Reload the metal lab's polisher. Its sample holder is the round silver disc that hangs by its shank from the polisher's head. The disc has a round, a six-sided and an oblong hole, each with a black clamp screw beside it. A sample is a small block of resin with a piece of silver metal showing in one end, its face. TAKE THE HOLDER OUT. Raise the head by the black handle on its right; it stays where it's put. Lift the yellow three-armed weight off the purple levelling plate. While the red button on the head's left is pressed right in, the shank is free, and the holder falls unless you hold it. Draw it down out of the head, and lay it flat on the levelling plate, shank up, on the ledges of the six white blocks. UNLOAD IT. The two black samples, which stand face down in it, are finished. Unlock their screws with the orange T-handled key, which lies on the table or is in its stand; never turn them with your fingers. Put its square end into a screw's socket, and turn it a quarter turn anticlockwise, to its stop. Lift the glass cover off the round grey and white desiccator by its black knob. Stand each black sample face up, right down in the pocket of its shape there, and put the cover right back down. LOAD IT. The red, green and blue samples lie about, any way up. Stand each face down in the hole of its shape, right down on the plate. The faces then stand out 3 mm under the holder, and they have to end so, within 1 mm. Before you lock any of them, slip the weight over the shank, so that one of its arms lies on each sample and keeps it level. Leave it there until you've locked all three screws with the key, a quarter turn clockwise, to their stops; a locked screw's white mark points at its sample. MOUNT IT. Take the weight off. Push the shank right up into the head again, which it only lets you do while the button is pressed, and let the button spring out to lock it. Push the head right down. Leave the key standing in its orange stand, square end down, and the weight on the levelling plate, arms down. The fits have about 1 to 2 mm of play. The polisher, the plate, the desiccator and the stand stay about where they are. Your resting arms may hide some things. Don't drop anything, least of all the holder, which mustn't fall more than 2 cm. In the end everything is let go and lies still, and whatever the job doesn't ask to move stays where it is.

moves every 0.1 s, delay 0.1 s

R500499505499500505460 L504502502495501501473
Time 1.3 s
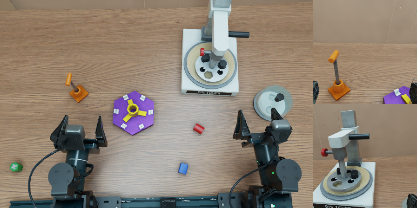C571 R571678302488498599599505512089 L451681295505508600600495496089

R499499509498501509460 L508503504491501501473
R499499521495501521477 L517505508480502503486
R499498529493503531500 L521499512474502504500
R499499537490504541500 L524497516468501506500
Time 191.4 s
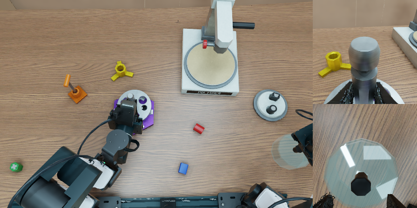C571 R612700280519597512546502411049 L483699314520519596598494481019

L499507496
L499506496
L499506496
L499506495
L499506495
L499506495
L499506495
L499506495
L499506495
L499505496
L499503498
L499502499
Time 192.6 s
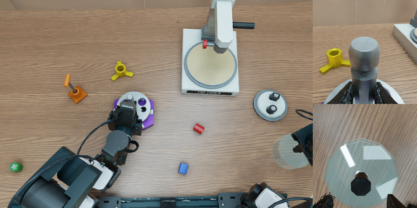C571 R612700280519597512546502411049 L483701313520520596598495481019

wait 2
L500504499
L500507499498500501490
L500511499497500502490
L500514498496500503490
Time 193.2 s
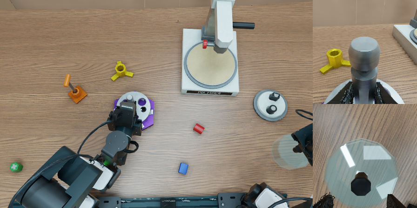C571 R612700280519597512546502411049 L483701313520520596598495481019

L499515499496500503490
L499514499496500503490
L499515498495500503490
L499518498494500503490
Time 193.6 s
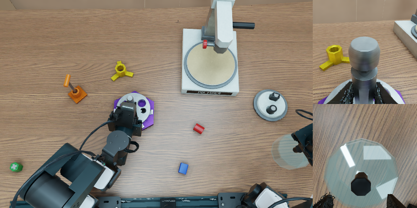C571 R612700280519597512546502411049 L483702313520522596598495481019

L499520497494500504490
L499523497493500505490
L500500500500500500490
hold
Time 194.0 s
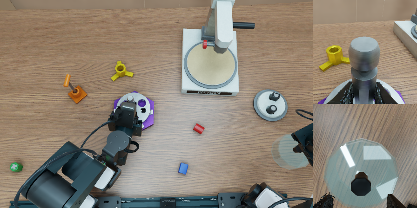C571 R612700280519597512546502411049 L483702313520521596598496481019

hold
hold
L500503500
L500505500499500501490
L500507499
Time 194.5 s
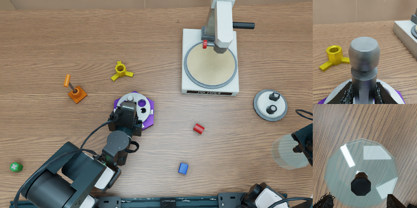C571 R612700280519597512546502411049 L483702313520521596598496481019

L500508499497500501490
L499510499497500502490
L499511499496500502490
L499513499496500502490
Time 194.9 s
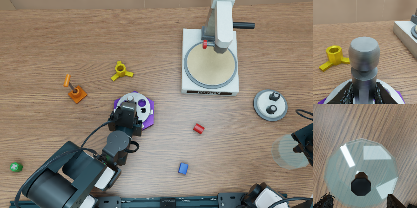C571 R612700280519597512546502411049 L483702313520521596598496481019

L500514498496500503490
L500514498495500503490
L499514498495500503490
L499514499496500503490
L499514499496500503490
L499514498495500503490
L499514498495500503490
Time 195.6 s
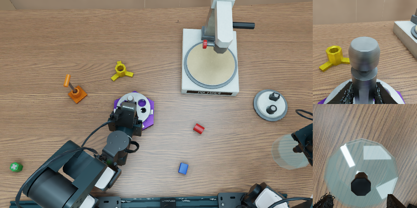C571 R612700280519597512546502411049 L483702313520521596598496481019

L499514498495500503490
L499514498495500503490
L499513498495500503490
L499514498495500503490
L499514498496500502490
L499514498496500502490
